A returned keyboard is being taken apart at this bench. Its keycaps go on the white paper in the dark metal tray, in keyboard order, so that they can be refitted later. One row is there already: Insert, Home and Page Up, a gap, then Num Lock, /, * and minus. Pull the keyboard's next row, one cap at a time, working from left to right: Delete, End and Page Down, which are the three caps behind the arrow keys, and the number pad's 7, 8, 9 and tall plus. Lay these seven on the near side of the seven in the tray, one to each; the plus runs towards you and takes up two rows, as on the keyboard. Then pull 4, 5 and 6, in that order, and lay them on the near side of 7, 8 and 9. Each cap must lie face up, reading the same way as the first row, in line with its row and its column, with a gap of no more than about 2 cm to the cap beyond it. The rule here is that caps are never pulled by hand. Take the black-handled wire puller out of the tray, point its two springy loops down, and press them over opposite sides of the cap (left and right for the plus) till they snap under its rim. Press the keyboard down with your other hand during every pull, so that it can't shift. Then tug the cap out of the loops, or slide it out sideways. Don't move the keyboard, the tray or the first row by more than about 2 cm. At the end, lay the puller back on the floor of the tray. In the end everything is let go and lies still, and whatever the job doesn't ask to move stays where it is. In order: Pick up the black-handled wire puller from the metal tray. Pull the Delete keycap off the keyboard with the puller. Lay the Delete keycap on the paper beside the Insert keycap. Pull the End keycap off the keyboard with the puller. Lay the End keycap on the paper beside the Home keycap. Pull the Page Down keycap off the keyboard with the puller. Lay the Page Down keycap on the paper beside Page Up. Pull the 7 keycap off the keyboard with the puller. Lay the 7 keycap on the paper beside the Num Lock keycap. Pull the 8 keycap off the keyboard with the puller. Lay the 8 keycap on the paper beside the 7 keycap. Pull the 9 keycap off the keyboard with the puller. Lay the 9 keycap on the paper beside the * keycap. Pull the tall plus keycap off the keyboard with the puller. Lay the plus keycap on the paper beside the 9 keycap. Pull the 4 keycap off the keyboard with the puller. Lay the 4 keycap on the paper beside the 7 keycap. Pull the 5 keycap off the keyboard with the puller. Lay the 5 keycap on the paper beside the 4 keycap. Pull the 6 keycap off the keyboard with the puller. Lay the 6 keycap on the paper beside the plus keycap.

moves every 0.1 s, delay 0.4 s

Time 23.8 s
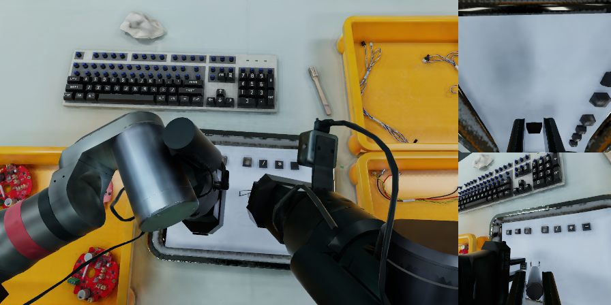C573 R514615273472582550593536493014e596571237 L494643268525597497509501600016e422581237

R502497521500499491490 L482503517501500505490
R500497507 L490505511
L496505504
Re502490510 L499503502
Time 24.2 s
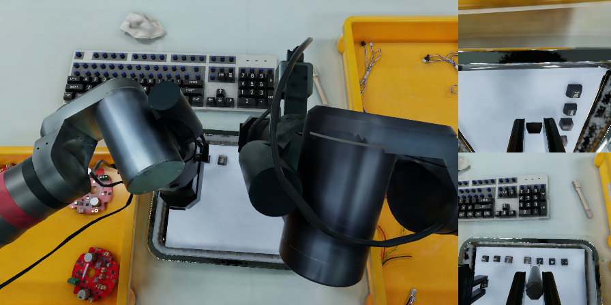C573 R517612294500588548600502496014e582570255 L481643280513599498509501600016e420578243

Re502490510
hold
hold
hold
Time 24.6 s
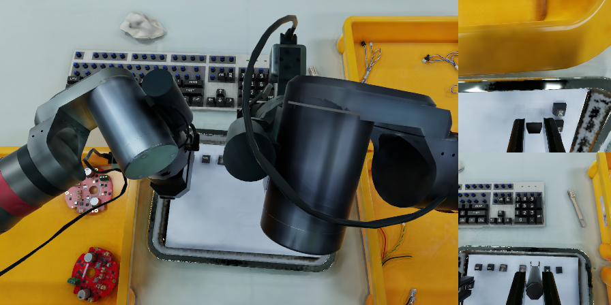C573 R517611296501587548600500496014e579568258 L478645282511599499508500600016e419576245

hold
hold
L501501501500501501490
L502502501500500502490
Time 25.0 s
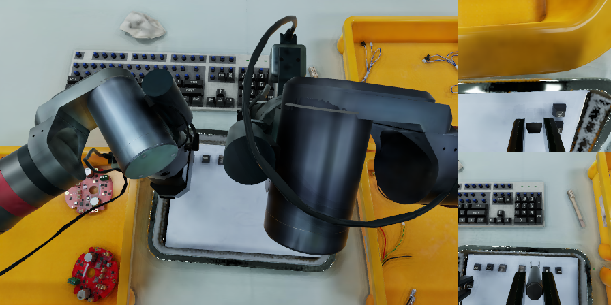C573 R517611296502587549600500497014e580566260 L478645283511599499508500600016e419576245

L503505501
L502508500
L501508500
L500507500
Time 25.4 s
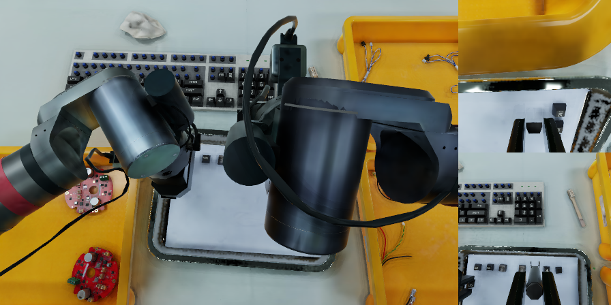C573 R517611296502587549600500497014e580566261 L478645283510599499508500600016e420577245

L500504500
hold
hold
hold
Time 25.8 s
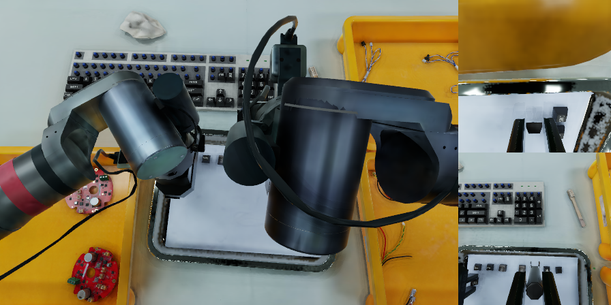C573 R517611296502587549600500497014e580566261 L479648283510600499508500600016e421577245

L500501499500501501514
L500501500500501501506
L500500500
hold
hold
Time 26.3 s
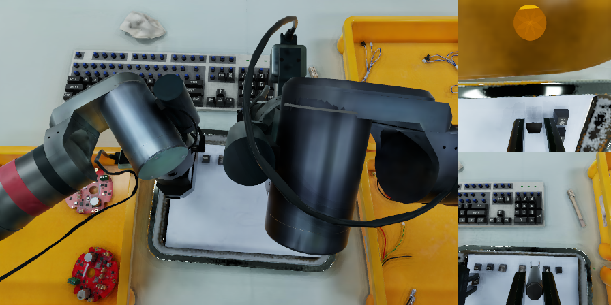C573 R517611296502587549600500497014e580566261 L479648283509600499508500600018e422577245

hold
hold
R498501502 L500493500
R497501504 L500487500
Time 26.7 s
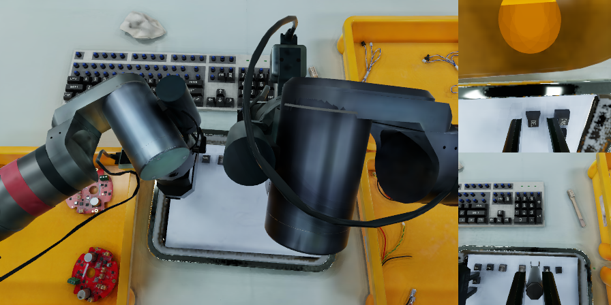C573 R517611296502587549600500497014e580566261 L479649283509600499509500600022e422577245

R491502517 L498480503
R485503530e484489517 L497476505
R478503544e476486522 L491480519502499498500
R475504551 L484485530503499497500
R472504554 L475491543504498497500
R472504556 L473494551504498496500
